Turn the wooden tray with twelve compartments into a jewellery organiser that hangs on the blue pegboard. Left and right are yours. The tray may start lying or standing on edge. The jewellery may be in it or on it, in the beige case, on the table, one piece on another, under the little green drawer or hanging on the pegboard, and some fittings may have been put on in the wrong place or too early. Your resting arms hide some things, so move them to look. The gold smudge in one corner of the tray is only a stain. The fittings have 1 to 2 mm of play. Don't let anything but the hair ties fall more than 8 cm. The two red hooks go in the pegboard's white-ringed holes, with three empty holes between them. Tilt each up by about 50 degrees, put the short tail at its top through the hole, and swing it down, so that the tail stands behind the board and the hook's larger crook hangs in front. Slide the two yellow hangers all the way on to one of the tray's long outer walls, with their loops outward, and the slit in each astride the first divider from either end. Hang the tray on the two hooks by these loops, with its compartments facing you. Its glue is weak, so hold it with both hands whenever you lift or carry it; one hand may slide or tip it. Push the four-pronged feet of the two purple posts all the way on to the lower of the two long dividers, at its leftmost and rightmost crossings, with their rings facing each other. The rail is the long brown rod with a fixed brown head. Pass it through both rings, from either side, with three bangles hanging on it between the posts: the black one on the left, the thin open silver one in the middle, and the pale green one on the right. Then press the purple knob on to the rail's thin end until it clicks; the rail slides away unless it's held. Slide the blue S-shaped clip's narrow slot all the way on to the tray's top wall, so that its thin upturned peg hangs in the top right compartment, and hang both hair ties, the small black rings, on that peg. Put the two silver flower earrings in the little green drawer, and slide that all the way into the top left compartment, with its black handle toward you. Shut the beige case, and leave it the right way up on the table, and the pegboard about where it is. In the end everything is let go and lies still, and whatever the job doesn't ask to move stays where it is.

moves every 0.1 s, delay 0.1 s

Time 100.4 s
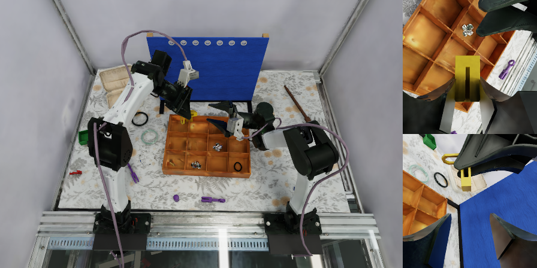C560 R509697384400493507510420559055 L493697383571571500548452427029

R498503500
R500504501
R500504501
R500504501
R500504501
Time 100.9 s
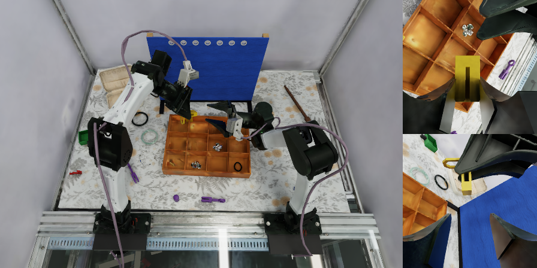C560 R508697384400494506509420559055 L493697383571571500548452427029

R500504501
R500503501
R500503501
hold
hold
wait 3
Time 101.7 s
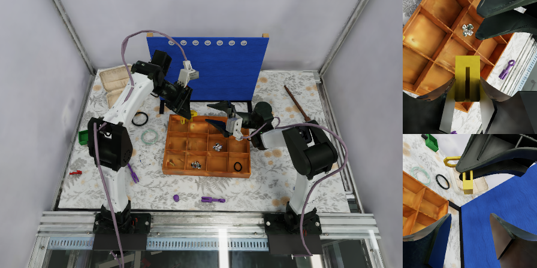C560 R508698384400494506508421560055 L493697383571571500548452427030

R495500500
R491500499501500499500
R488499499
R488500500501501498500
R493500502
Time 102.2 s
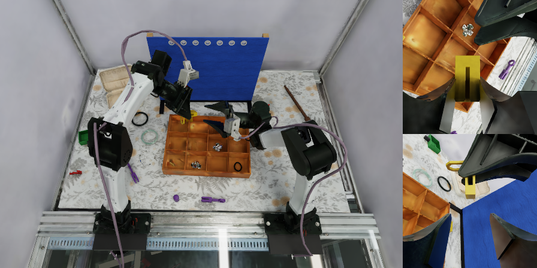C560 R505698383400495504506420560055 L493697383571571500548452427030

R494500503501504499500
R494498503501504499500
R492496503502504499500
R493495502502503500500
R496494503502503500500
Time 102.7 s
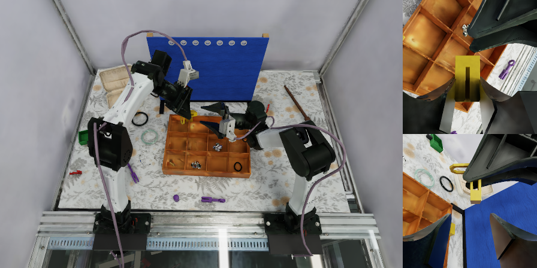C560 R502699383400497505505420560055 L493697383571571500548452427030

R499494503502503501500
R500494503501503501500
R500493503
R500493502
R500493502
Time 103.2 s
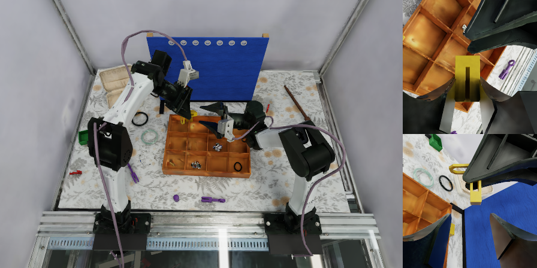C560 R502699383400498506505420560055 L493697383571571500548452427030

R500493502
R500493502
R500493502
R500493502
R500493501
R500494500
R500494500
R500494499
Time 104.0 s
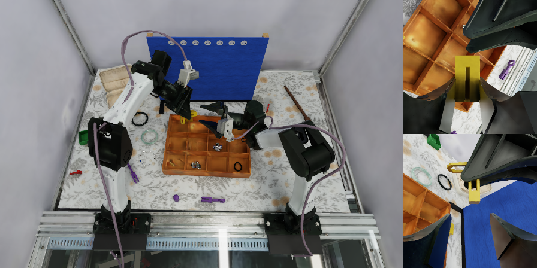C560 R502699384400498507506420560055 L493697383571571500548452427030

R500494499
R500494499
R500494499
R500494499
R500494499
R500494499
R500495499
R500495499
R500495499
R500496499
R500496499
R496496500
R492496500
R490496501
R490498501
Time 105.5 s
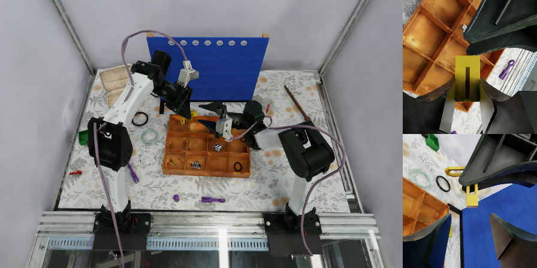C560 R499697383400496507507419559055 L493697383571571500548452427030

R491502502
R493505503
R493507503
R493509504
R494511503497500498500
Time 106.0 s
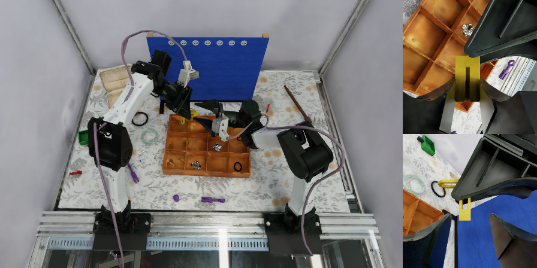C560 R496694383400495507508418556055 L493697383571571500548452427030

R496513503497500498500
R499516503496501497500
R500517503496501497500
R500517503496501497500
R500516503497500498500
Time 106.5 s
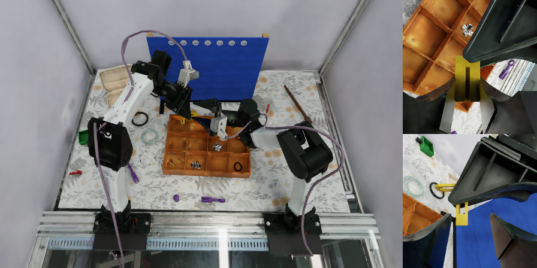C560 R495694383400495507508418557055 L493697383571571500548452427030

R500515502497500498500
R500515502497500498500
R500515502497500498500
R500515502497500498500
R500515502497500498500
R500515502497500498500
R500512502
R500507501
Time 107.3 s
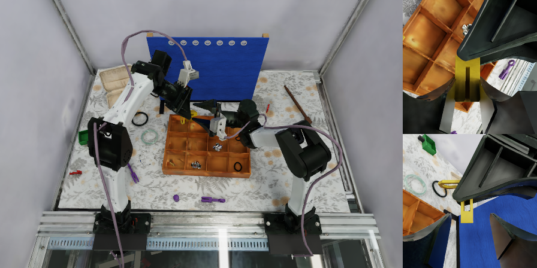C560 R495697384400496507507419558055 L493697383571571500548452427030

R501503500
R501503500
R501503500
R501502500
R501502500
R501503500
R501503500
R501503500
R501502500
R501503500
R501502500
R500502500500500499460
R500503500500500499460
R501502500500500499464
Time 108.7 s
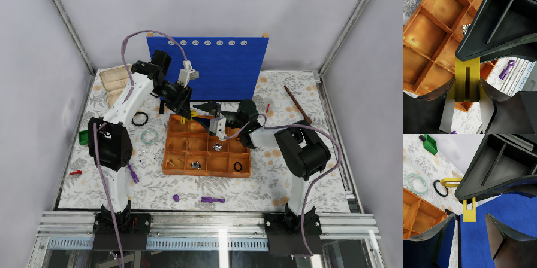C560 R495697384400496507507419559016 L493697383571571500548452427030

R501502500500500499490
R500502500500500499493
R500502500500500499493
R501502500500500499493
hold
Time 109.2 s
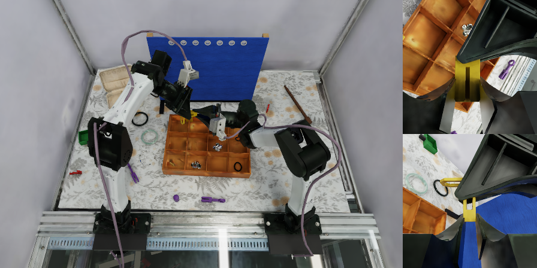C560 R495697384400496507507419558014 L493697383571571500548452427030

R501502500
hold
R501502500
R500502500
hold
R501502500
R501502500
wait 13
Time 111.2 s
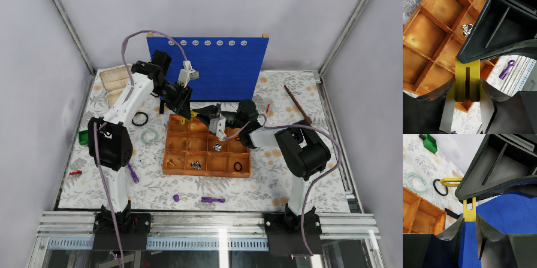C560 R495697384400497507507419558014 L493697383571571500548452427030

hold
L500499500500500500514
L500499500501500500513
L500499500500500500511
R500495500502500502490
R500491500504500503490
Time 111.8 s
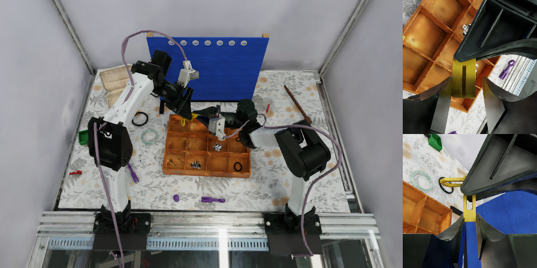C560 R495700384400500507504421561014 L493697383571571500548452427041

R500491500504500503490
R500491500504500503490 L493493500
R500491500504500503490 L486487499
R511495503499501503490 L476478498
R522500505495502502490 L469473497
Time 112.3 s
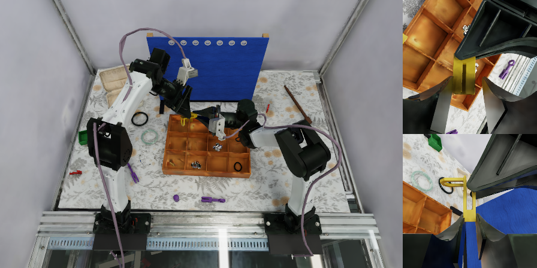C560 R495700384400500507505421561014 L490693384571570503549453426042

R525501505494503502490 L472478494
R526498507489504501490 L469485489499497503500
R522492505485503501490 L465492483499493506500
R514487502488502502490 L472497484499493506500
R514487501485502501490 L465490483504489509500
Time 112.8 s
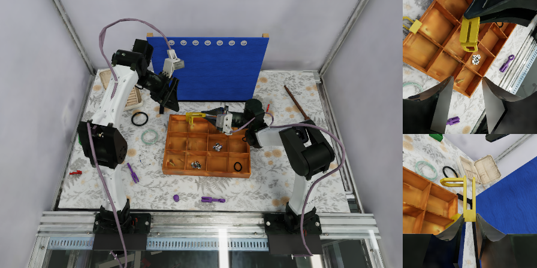C560 R505703387401502514508432573014 L479685383570571507553455429042

R513490502482503501490 L461488483507486511500
R510492501484502501490 L465494485506486511500
R512489503483504501490 L461495489508483511500
R512487504481504501490 L458498491509480512500
R509485503486504501490 L466503494506483510500
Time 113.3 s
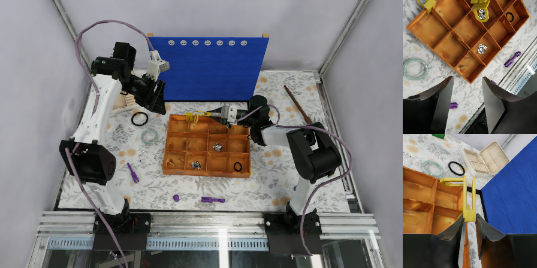C560 R509704387402507517511450586014 L468680376562576522567465434042

R510481505484505502490 L463502494508481510500
R510481505482506502490 L462502493510480511500
R512480506479508502490 L455507488510476511500
R514478506477509502490 L451504487511473512500
R515478504476510502490 L453504488513472511500
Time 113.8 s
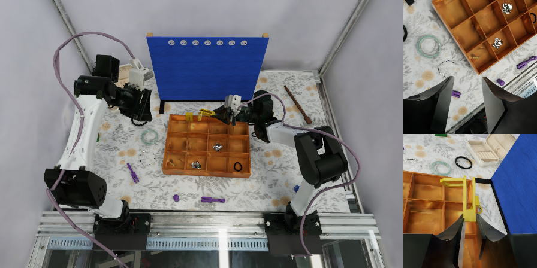C560 R513702388403513521517474595014 L455680369547578541583478448042

R514478502476510502490 L454507489512472511500
R514479500475510502490 L454512489512472510500
R514479499475510502490 L454513491512471509500
R514479498475511502490 L455514491513471509500
R513479497475511502490 L456514491513470508500
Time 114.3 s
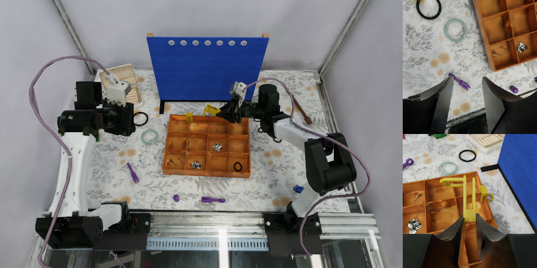C560 R519698386406521527528505596014 L441683360525574562596491472042

R513479496475511502490 L456514492514470508500
R513480496476511502490 L456515492514470507500
R513480497476512502490 L457516492514470506500
R514481496476512502490 L457516492514470506500
R513480496476513502490 L467510498511477505500
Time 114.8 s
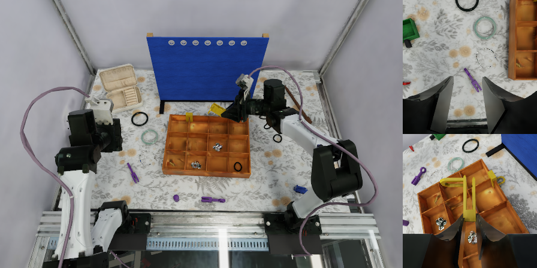C560 R523695384410530531540535584014 L429689352500565576600499501042

R513480496477513502490 L476505504508483504500
R512480497477513503490 L483499509505489503500
R512480497477513503490 L486503510503492502500
R512481498477514503490 L488505508501493502500
R512481498478514503490 L489505507501494502500
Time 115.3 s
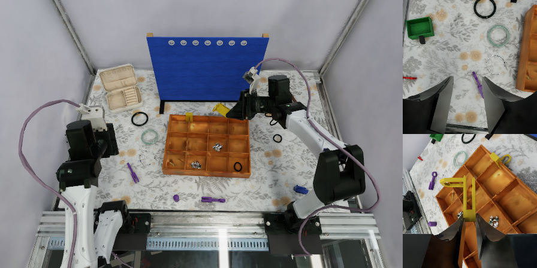C560 R528693382414540533552559562014 L426689351492559580599500511042

R511481498478514503490 L490505507501494502500
R511481499479514503490 L490505507501494502500
R510481501479515503490 L490505507501494502500
R510483502479515502490 L490505506501494502500
R510485503478515502490 L491505506501495502500
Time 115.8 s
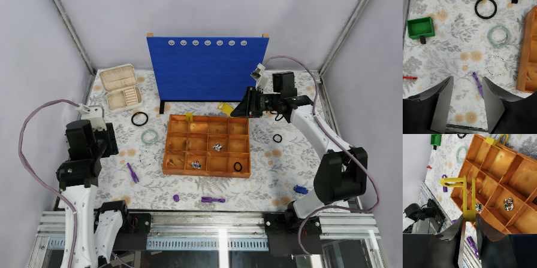C560 R532690380420549534559574532014 L425689351491560580599500511042

R510487504478515502490 L491505506501495502500
R510491506477516502490 L491505506501495502500
R510497508476516502490 L491505506501495502500
R509500510476516502490 L491505506501495502500
R509501511477516502490 L492504505501495502500
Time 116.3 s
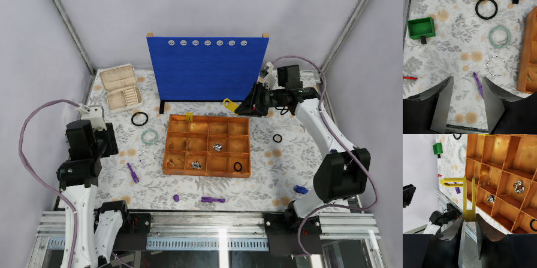C560 R535686380425557533561579500014 L425689352490559580599500512042

R506499510483512501490 L493502504501496502500
R506499510485512501490 L496500503
R506499511485512501490 L497499502
R506499512486511501490
R505499512491508501490
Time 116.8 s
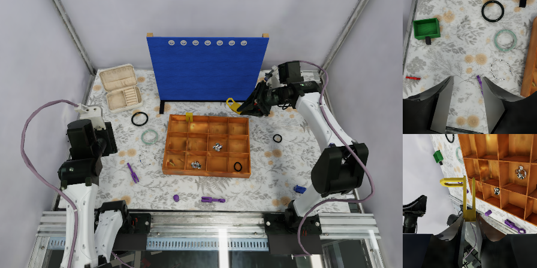C560 R538687382429564530559577474014 L423690353486558580599502516042

R503499509495505501490
R501498507499503501490
R500497508
R500497508
R500497508
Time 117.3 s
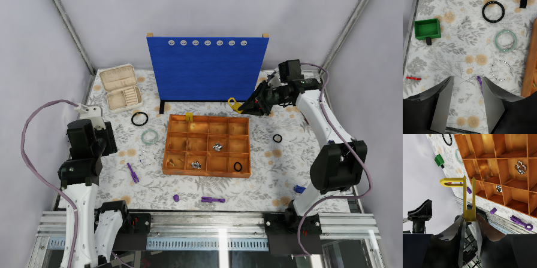C560 R538687382431566529557575467014 L423690353486558580599502516042

R500497508
R500497508
R500497508
R500497508
R500497508
R501497507
R500498505
R500499503
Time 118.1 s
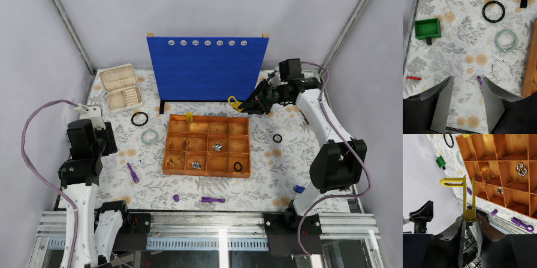C560 R538687384431565531557576468014 L423690353486558580599502516042

hold
hold
hold
R502501504494504500490
R505502508487509500490
R508505510481513500490
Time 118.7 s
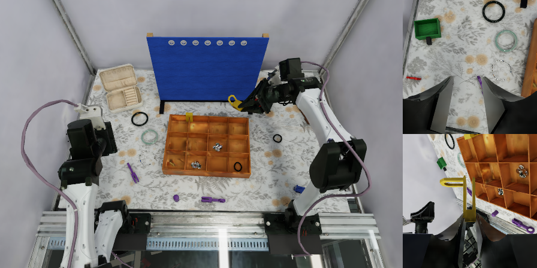C560 R538686386431565531556576465014 L423690353486558580599502516042

R510510508476516500490
R511514505473517500490
R510515505472517500490
R510515505473518500490
R510515505473518500490
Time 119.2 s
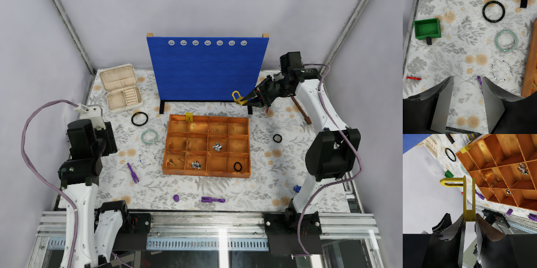C560 R542689393436572528546564438014 L423690353486558580599502516042

R511516503473518499490
R511516504473518499490
R511518503472519499490
R511520502472519499490
R510521501472519498490
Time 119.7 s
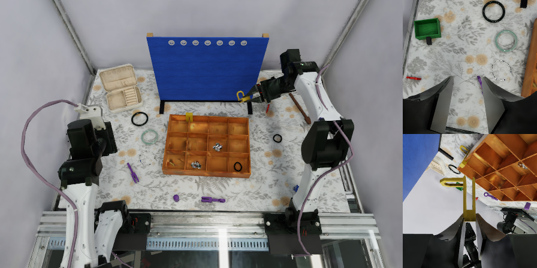C560 R546694399442578521530545416014 L423690353486558580599502516042

R510522500472519498490
R509524500472520498490
R509526499472520498490
R505532498472520497490
R501536499472520497490
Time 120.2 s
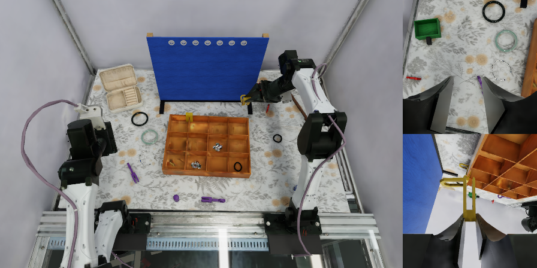C560 R548702404447584512510521403014 L423690353486558580599502516042

R492534495478515497490
R486529493484510498490
R482522491489505498490
R479520489492502499490
R482519489493501499490
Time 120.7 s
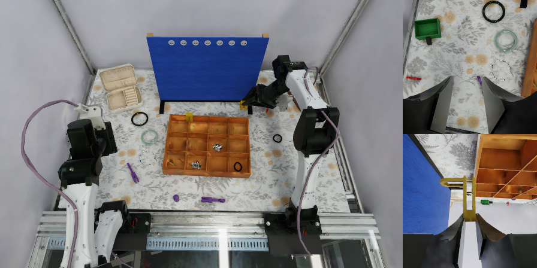C560 R545711406450586508497507400014 L423690353486558580599502516042

R486520489493501499490
R489518489493501499490
R490517489494500499490
R489517488493500499490
R489518488493500498490
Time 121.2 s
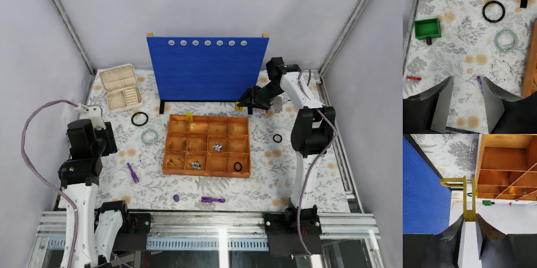C560 R542713406449586508495507400014 L423690353486558580599502516042

R489517488493499498490
R492516487493499498490
R494514486493499499490
R496512486493500499490
R497511486493499499490
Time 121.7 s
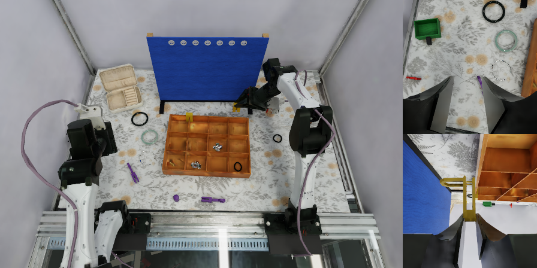C560 R540715407450586508495506400014 L423690353486558580599502516042

R497511486493499499490
R497510486494499499490
R497510486494499499490
R497510486494499499490
R497510485493499499490
R497509485493499499490
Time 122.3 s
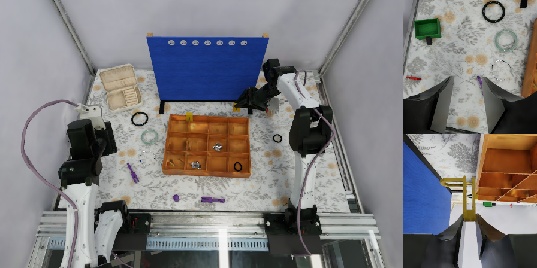C560 R540716407450586508495506400014 L423690353486558580599502516042

R497508486494499499490
R496506487494499499490
R496506487494499499490
R497506488495499499490
R497506488495499499490
R497506488495499499490
R497505488495499499490
R497505488495499499490
R497504489495499499490
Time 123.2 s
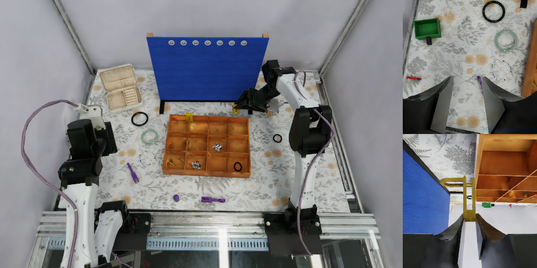C560 R540717405450586506496505400014 L423690353486558580599502516042

R498503490496500499490
R499503491496500499490
R499503491496500499490
R499502492496500499490
R499502492496500499490
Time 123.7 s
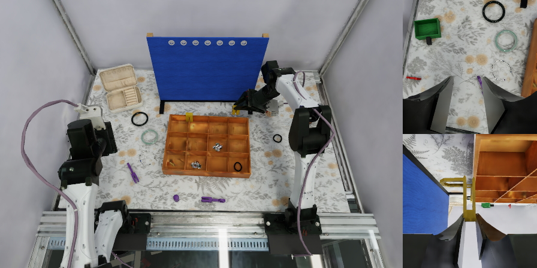C560 R540717405450586506495504400014 L423690353486558580599502516042

R499501492496500499490
R496503492497500500490
R493504492497500500490
R491506493497500500490
R489505495498501501490
R489504497
R492504497
R495501497
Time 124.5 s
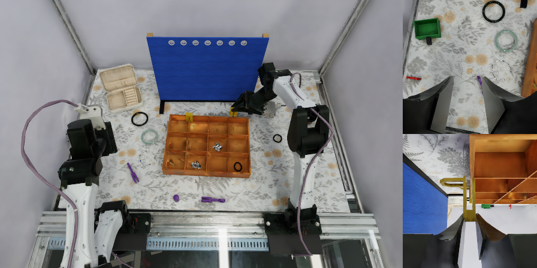C560 R537719404450586505494502400014 L423690353486558580599502516042

R497500497
R497501496
R498501495
R498501495
R498501494
R498500495
R498500495
R498500495
R498500495
R498500495
R498500495
R498500495
R498500495
R498499496
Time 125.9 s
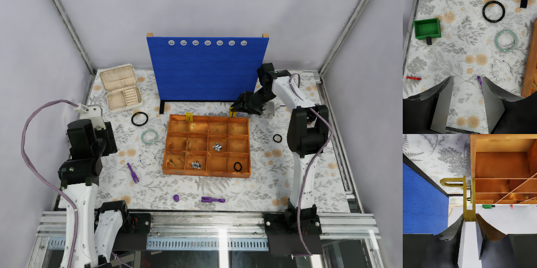C560 R537720404450586505494502400014 L423690353486558580599502516042

R498498497
R499498497
R499498497
R499498497
R499497498
R499496499
